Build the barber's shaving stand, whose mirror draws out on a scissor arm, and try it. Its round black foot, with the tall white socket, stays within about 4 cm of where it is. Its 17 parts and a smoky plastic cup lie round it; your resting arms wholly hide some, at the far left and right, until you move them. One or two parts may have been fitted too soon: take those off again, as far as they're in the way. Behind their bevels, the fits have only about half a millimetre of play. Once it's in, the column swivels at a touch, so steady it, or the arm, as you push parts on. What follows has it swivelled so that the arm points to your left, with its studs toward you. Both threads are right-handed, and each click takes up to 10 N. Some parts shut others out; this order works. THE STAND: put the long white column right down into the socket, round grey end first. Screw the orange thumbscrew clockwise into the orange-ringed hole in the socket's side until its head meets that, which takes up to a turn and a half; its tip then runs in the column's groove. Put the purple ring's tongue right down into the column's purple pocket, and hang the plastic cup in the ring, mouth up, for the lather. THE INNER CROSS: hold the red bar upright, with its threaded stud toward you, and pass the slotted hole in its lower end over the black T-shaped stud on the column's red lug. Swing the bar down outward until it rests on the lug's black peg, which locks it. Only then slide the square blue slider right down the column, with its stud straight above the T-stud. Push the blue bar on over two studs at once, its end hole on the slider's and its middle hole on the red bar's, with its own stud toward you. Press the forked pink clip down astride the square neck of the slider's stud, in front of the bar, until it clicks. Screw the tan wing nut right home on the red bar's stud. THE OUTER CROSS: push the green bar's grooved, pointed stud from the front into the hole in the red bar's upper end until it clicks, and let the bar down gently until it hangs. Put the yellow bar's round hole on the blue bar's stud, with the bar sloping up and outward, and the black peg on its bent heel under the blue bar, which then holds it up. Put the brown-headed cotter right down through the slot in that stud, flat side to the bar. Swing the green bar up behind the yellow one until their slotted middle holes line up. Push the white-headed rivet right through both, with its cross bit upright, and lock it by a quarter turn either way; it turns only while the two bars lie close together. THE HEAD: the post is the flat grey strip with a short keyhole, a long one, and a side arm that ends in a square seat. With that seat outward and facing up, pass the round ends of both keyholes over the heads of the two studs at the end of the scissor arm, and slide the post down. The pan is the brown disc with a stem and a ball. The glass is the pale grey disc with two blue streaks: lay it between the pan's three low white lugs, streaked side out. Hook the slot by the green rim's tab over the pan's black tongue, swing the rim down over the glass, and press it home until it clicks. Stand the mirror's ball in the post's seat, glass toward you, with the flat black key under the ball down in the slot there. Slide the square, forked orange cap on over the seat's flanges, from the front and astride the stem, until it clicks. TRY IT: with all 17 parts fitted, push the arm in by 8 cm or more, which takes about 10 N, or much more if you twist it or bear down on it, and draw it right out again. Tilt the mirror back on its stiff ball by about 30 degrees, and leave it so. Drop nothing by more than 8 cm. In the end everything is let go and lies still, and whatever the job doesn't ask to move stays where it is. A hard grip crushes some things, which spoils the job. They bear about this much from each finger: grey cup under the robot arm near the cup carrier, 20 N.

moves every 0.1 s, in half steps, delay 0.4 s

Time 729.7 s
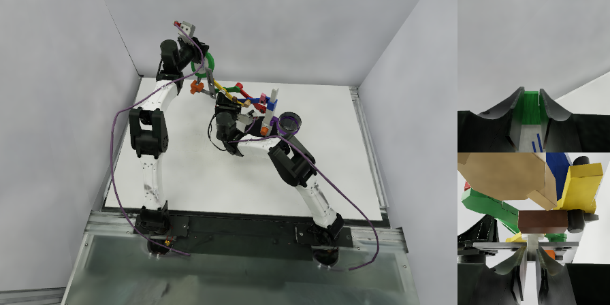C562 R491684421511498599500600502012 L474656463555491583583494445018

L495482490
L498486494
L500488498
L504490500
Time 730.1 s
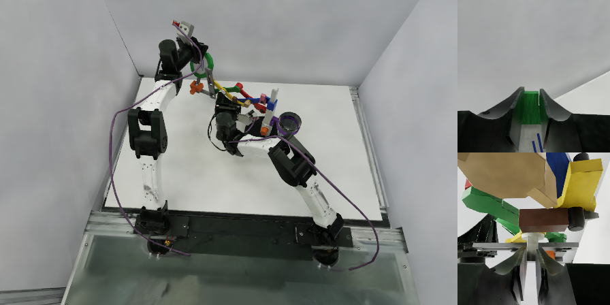C562 R490683421512498599500600502012 L473655462555492583583494445018

L504490500
L504490500
L504490500
L504490500
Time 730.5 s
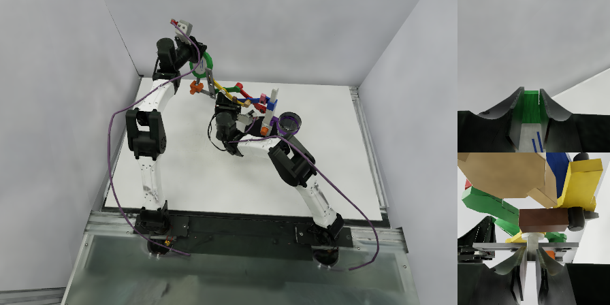C562 R490683421512498599500600502012 L472654461555494583583493444018

L502490500
L502490500
L502490500
L502490500
L502492500
L502492500
L502490500
L502492500
L502492500
L502492500
L502492500
L498492496506500498500
L493492490508498496500
L489492485512498493500
L489494481512498493500
L491496486508498494500
L489498489508498494500
L489498487508498494500
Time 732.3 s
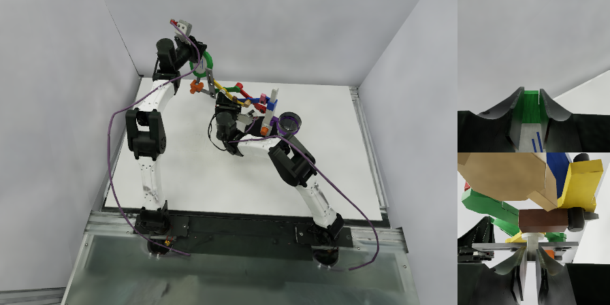C562 R491683421511498599500600502012 L472653460555491583583493444018

L489500489506498494500
L492502492504498494500
L492504496
L494506498
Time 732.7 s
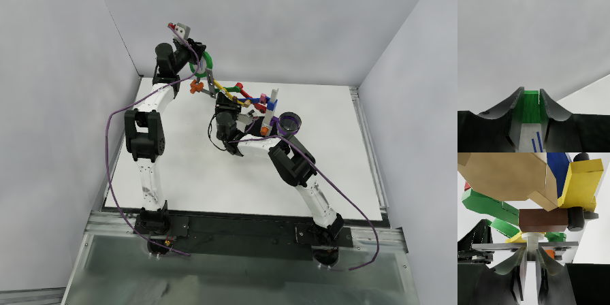C562 R491683421511498599500600502012 L472652458555485582583495444018

L494506498
L496508498
L496508500
L496508500
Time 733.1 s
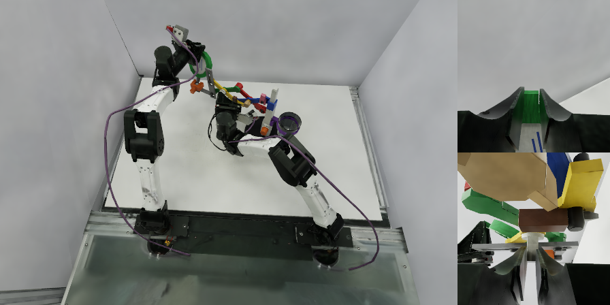C562 R491683421511498599500600502012 L471651457554482582583495444018

L498508502
L498508502
L500508500
L500508500
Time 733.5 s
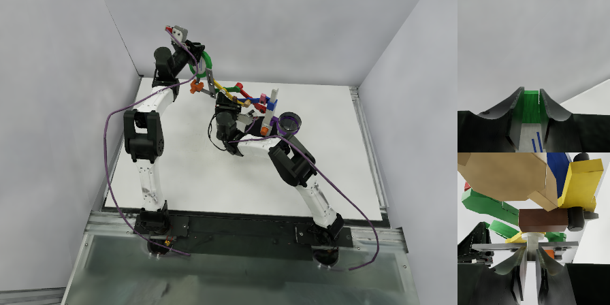C562 R491683421511498599500600502012 L471651457554481582583495444018

L500506500
L500506502
L500506502
L500506502
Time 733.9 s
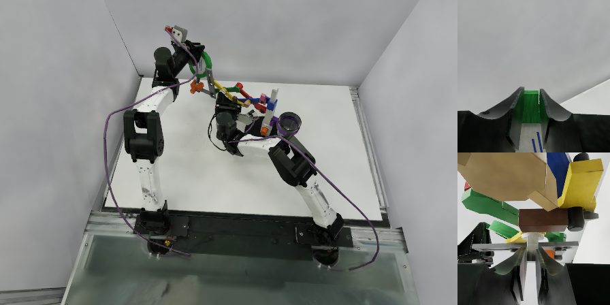C562 R491683421511498599500600502012 L471651457554481582583494445018

L500506502
L500506502
L500506502
L500506502
L500506502
L500506502
L500506502
L500504500
L500504500
hold
L500500500
L500494500502500500500
L500494500502500500537
L500494500502500500537
L500494500502500500529
L500494500
L500494500
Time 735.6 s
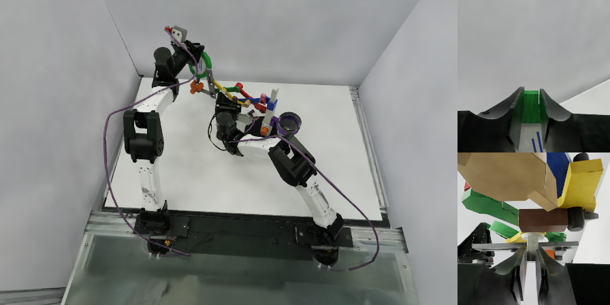C562 R491683421511498599500600502012 L470651457553481583583494445021

L500494500
L500494500
L500494500
L500494500
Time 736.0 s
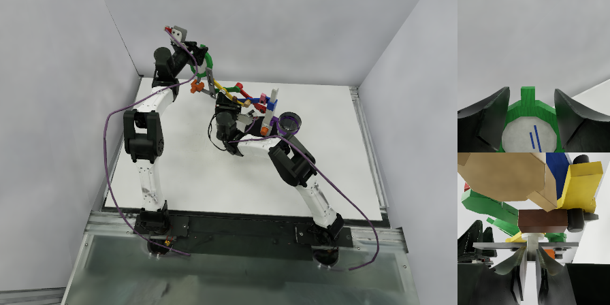C562 R491684421511498599500600502012 L470651457553481582583493445054

L500494500
L500494500
L500494500
L500494500
L500494500
L500496500
L500496500
L500496500
L500496500
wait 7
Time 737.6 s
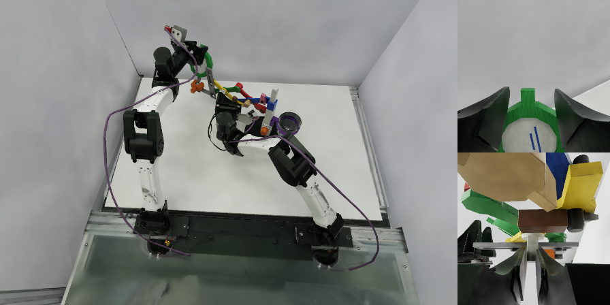C562 R491684421511498599500600502012 L470650457553480582583494445054

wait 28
R500500500500500500527 L493500490
R500500500500500500527 L489498481
R500500494500500500524 L480498467
R499500490 L471502456
R499500480 L465508448
R499500474 L463516444
R497498450 L460522434
R494484426504500504500 L460526428
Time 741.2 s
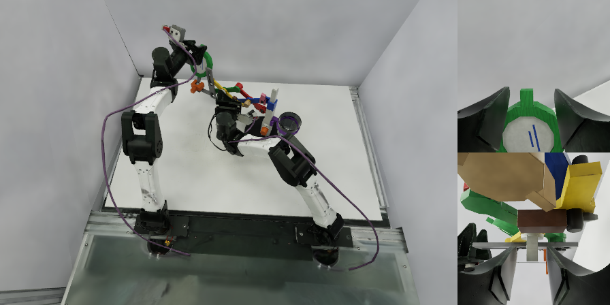C562 R491684421511498599500600502037 L469648454553479582583494445054

R494476434504500506500 L473524447496504498500
R504470434504500504500 L475522451496504498500
R517462443506502508500 L480526457494504496500
R531450444507504510500 L479540453490504497500
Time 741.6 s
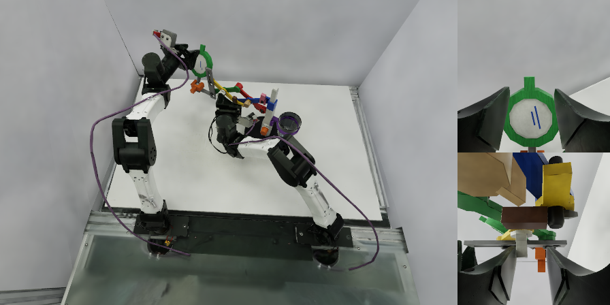C562 R491687419511500599502600500037 L462646445552479583584496446054

R530438462511506511500 L482536467490504497500
R526434468511506513500 L491530482492504494500
R520442469511504513500 L500532494492504494500
R522456467507502510500 L504540500488504495500
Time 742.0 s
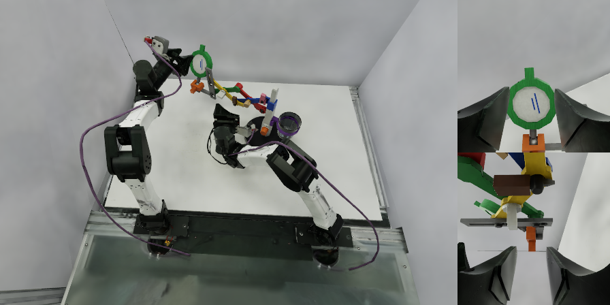C562 R489691409509502600505600498037 L458645437552478582584498446054

R522456469506502508500 L502544502486504495500
R521452473507502510500 L502544502486502495500
R519450473509502510500 L500540502488502495500
R517454473509502510500 L500532504490500497500
